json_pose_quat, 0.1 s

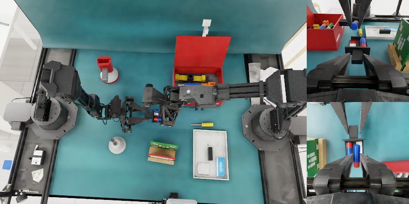R 21 -9 125, 0 33 -94, 100 -5 -1, 12. L 14 53 71, 2 -99 -11, -100 -2 0, 21. Camera -254 9 988, 34 2 -94, 5 -100 0
{"right": {"position": [0.021, -0.009, 0.125], "rotation": [0.122, -0.715, -0.679, -0.118], "gripper": 0.012}, "left": {"position": [0.014, 0.053, 0.071], "rotation": [0.465, 0.531, -0.525, 0.476], "gripper": 0.021}}

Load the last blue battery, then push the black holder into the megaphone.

{"right": {"position": [0.026, 0.001, 0.113], "rotation": [0.132, -0.693, -0.696, -0.134], "gripper": 0.000}, "left": {"gripper": 0.006}}
